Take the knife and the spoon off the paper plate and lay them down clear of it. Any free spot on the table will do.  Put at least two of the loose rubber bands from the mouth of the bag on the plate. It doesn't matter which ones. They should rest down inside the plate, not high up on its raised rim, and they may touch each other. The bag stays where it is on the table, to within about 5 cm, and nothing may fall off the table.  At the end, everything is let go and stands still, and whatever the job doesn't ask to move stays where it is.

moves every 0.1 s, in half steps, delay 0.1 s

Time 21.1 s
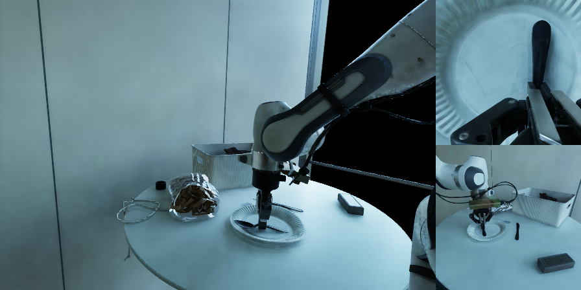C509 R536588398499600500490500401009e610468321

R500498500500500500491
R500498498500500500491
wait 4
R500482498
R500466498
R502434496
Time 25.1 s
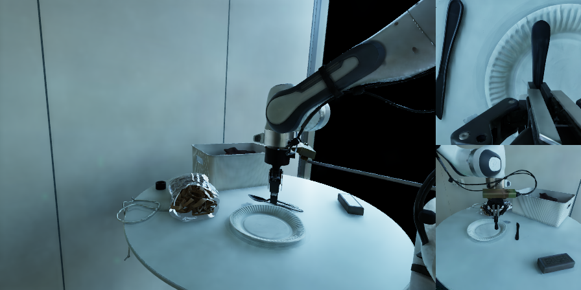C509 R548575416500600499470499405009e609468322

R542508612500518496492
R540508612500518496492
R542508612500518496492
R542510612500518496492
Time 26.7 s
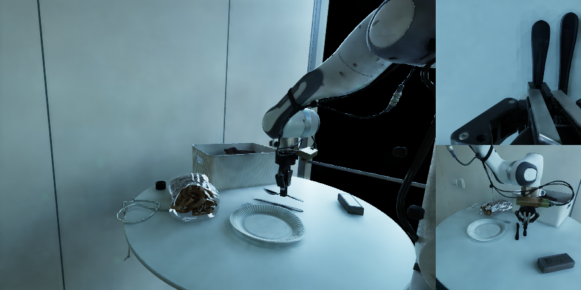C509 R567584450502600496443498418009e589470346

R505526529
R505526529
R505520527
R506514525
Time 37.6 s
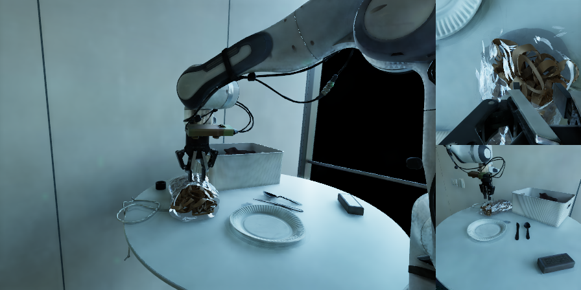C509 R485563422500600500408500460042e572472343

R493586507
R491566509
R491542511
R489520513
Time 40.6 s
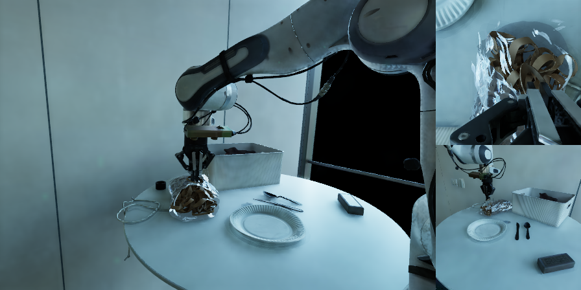C509 R483563424499600500409499459011e571472344

R511494493
R509494495
R507494495
R506498497
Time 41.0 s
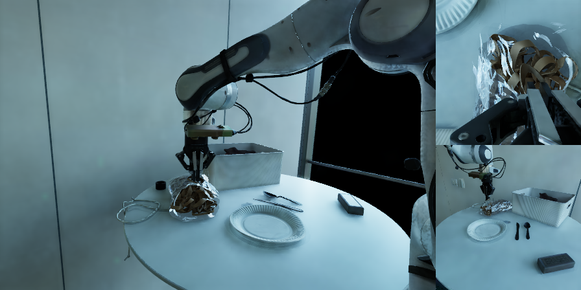C509 R484562423500600500409500459011e571472344

R504500496
R504504498
R504504498
R502504500
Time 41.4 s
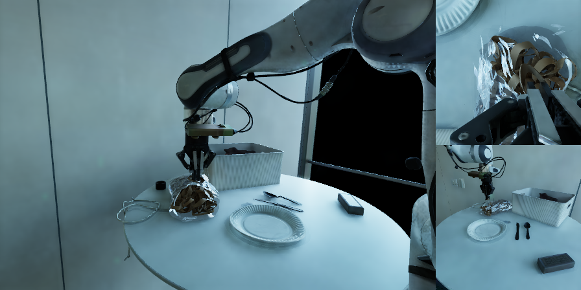C509 R484562423500600499409500458011e572472344

hold
hold
hold
hold
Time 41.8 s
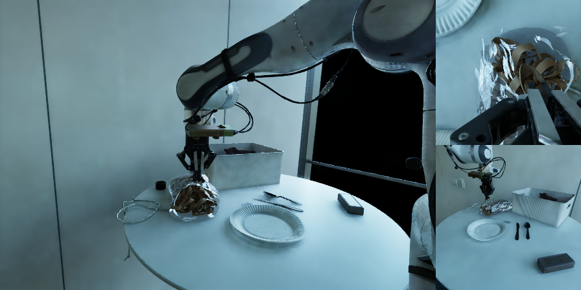C509 R485562423500600500409500458011e572472343

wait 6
R526506496502498500490
R557512489502496500490
R555510489
R570510483500492502490
R580510480500488502490
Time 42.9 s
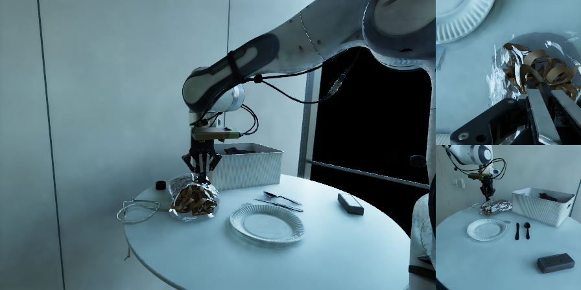C509 R490564422501600501409501458010e576471342

R590514478500486502490
R599516477500486502490
R601516477500486502490
R599516477500486502490
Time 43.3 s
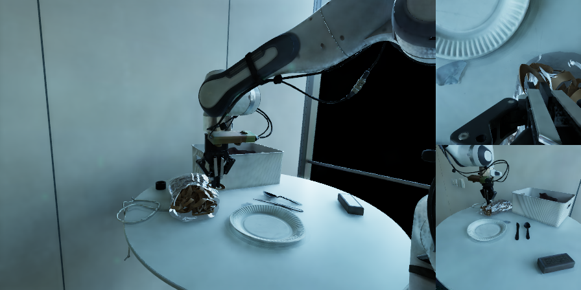C509 R503566420502600501411502455010e584468337

R597516475500486504490
R597516475500486504490
R595514477500486504490
R597514477500486504490
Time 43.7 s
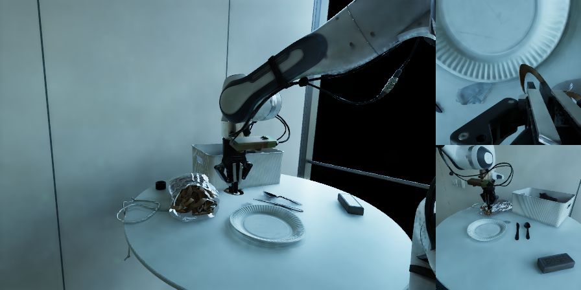C509 R517569416502600501413502450010e593467332

R596514479500484504490
R594514479500486504490
R586528480500486504490
R576536483500488504490
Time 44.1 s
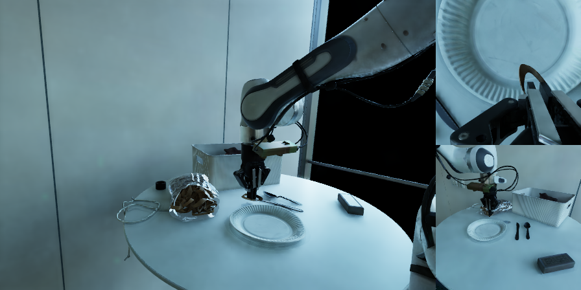C509 R531573413502600501416502446010e602467326

R564540486500488504490
R545532492500492504490
R526530498500494504490
R514528503500494504490
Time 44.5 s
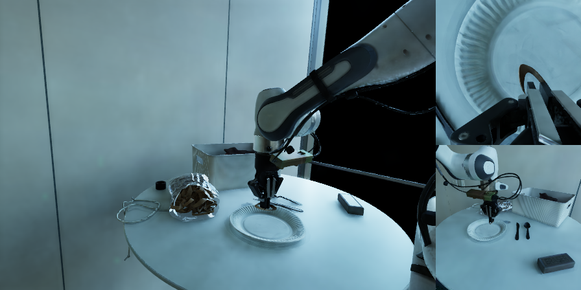C509 R540579410502600501418502443010e607467322

R509528507
R507526509
R507524513
R507522515
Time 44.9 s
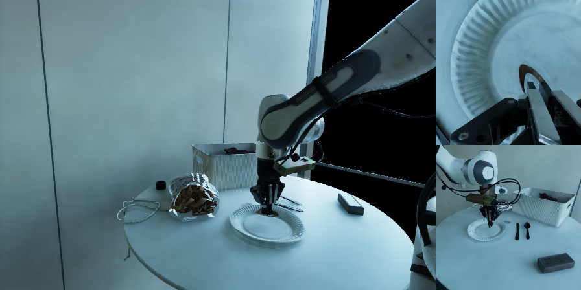C509 R541583409500600501418501442010e607467322

R506522517
R506522517
R506522519
R506518519
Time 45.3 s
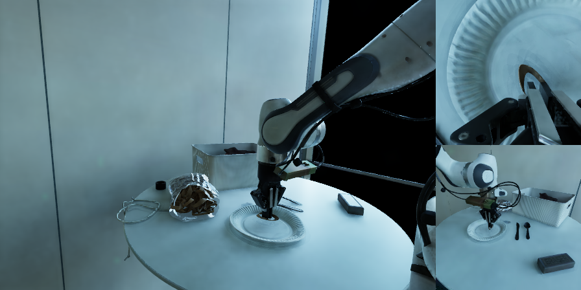C509 R541585409500600501418501442010e607467323

R506512519
R506506519
R504504518
R504504518
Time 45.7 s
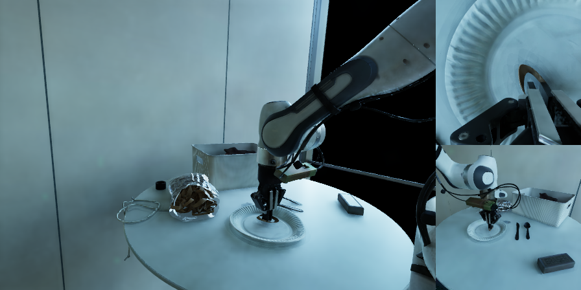C509 R541587408500600501418501442010e606467323

R504504518
R504502518
R501500514
R497498512
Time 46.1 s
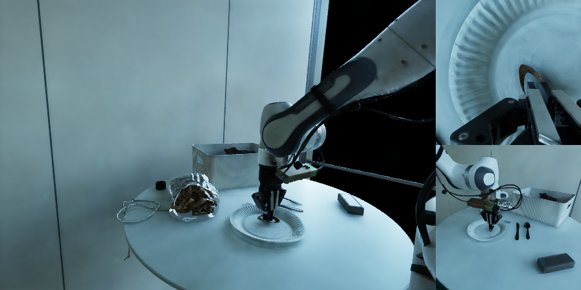C509 R542587410500600501419500441010e606467324

R495498508
R496498504
hold
R498498496
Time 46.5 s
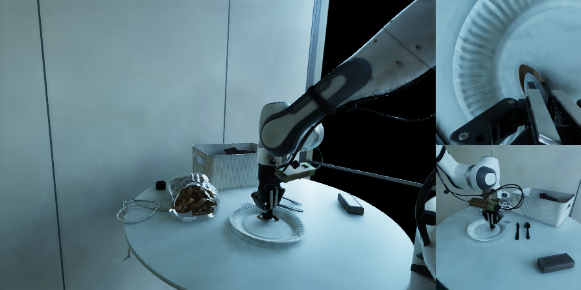C509 R542587411500600501419501441010e605467325

R499498494
R499498494
R499498494
R499498494
R499498494
R499498494
R499498494
R499498494
R499498494
R501498494
R500498496
R500498496
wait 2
R500498498500500500527
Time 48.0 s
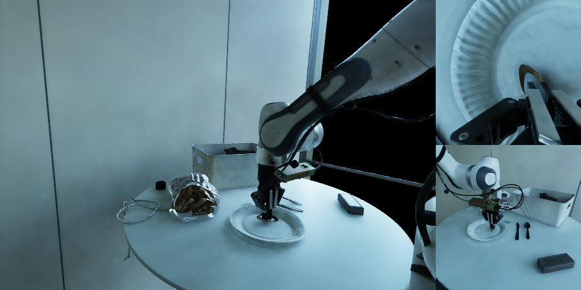C509 R542587411500600500419500441010e605467325

R500498498500500500527
R500500500500500500525
R500500500500500500517
R500502500500500500508
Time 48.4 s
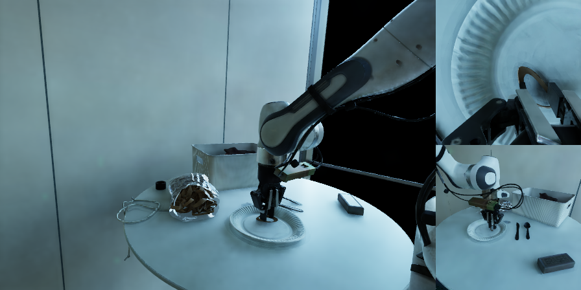C509 R542587411500600500419500441033e605467325

hold
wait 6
R500470500500498500500
R500440500500496500500
R482404502500492500507
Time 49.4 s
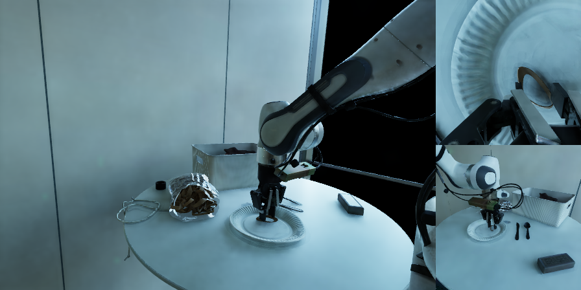C509 R542586411500600500419500441037e605467324

R463378507502488500507
R437394508502488502509
R421422511502488500500
R416452512500490498500
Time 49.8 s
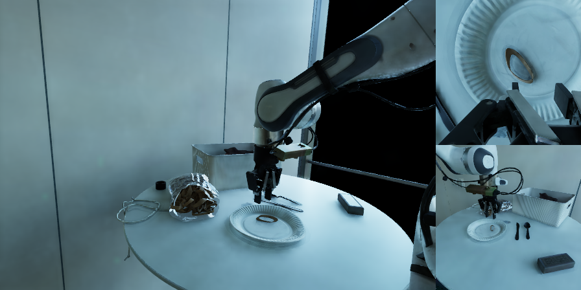C509 R536571410499600501422500437047e608468321

R412480516498490496500
R407496523498492496500
R405506527498492496500
R401508529499492494508
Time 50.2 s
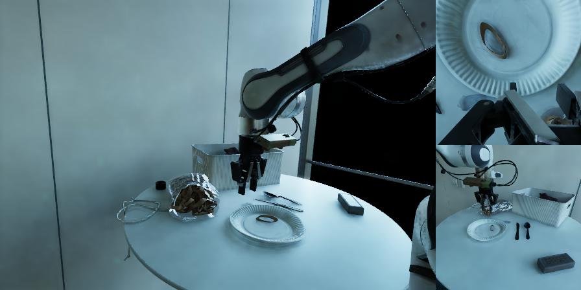C509 R523566409498600501426499432049e604467324

R399508531498494496508
R403506529498494496505
R427506527
R439506526500496496500
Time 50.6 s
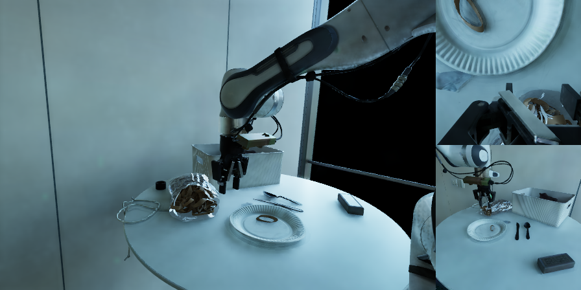C509 R510566410498600501430499429057e595467330

R447506525
R452504522
R456504520500498496500
R462504518
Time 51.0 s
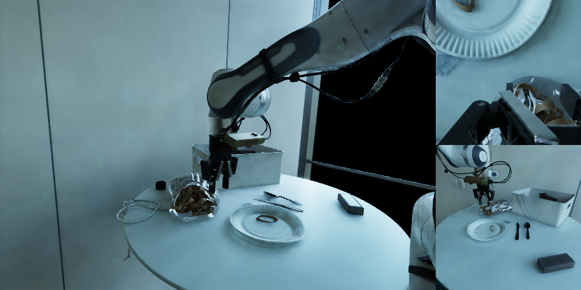C509 R503566412498600501431499427056e589467333

R466504517
R470504517
R472504515498500496500
R472504515
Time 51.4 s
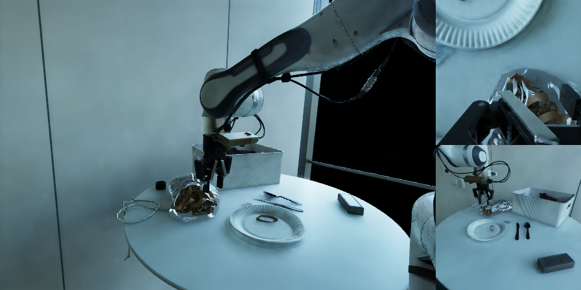C509 R499566412499600501432500426056e586468335

R474506516
R480506516
R487506515
R491506513
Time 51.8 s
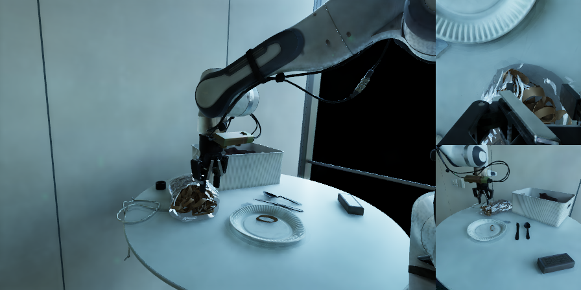C509 R496566412499600500433500426056e584468336

R493504513
R493504511
R495504510
R497502506
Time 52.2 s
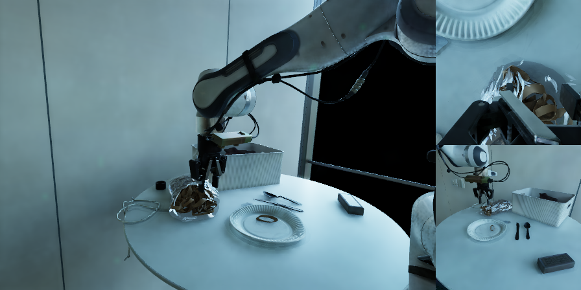C509 R495567414500600500433500426056e582468337

hold
hold
R504498500
R504498500
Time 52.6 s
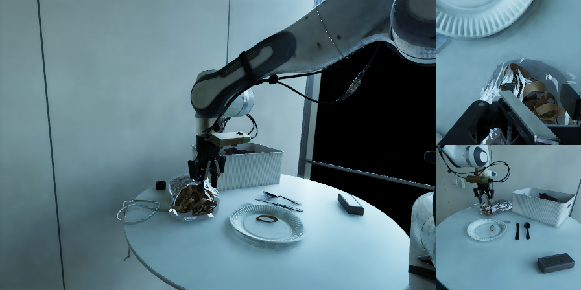C509 R494567414501600500432501426056e581469338

R504500500
R504500498
hold
hold
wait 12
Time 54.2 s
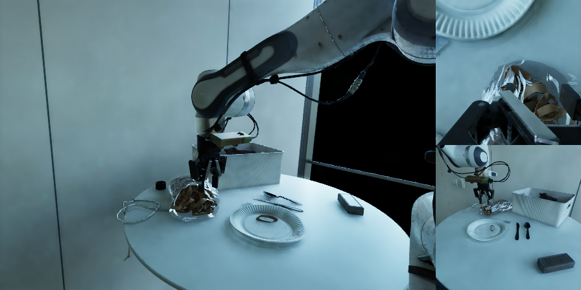C509 R495567414501600500432500427056e581469337

hold
hold
hold
R500500504502484500487
R501502506502468500487
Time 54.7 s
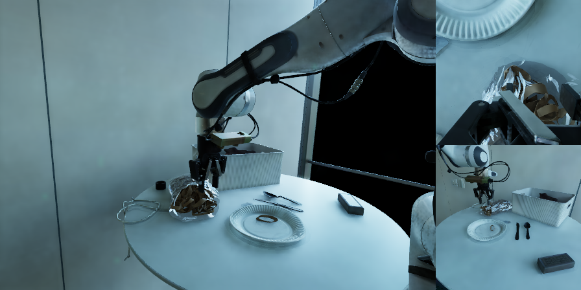C509 R495567414500600500432500427055e582468337

R503502508502456502490
R505504511502450502500
R505504515502446502500
R505506515502446502500
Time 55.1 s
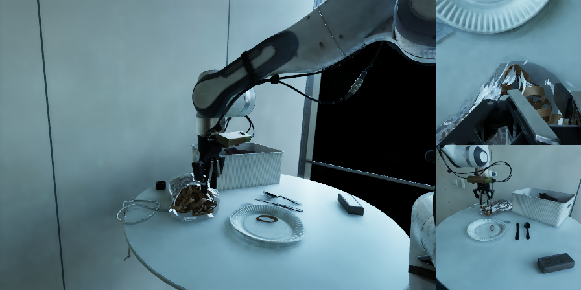C509 R496567414501600500447500415043e582468337

R502506516502446502500
R500506516502446502500
R500508516502444502500
R498510516502444502500
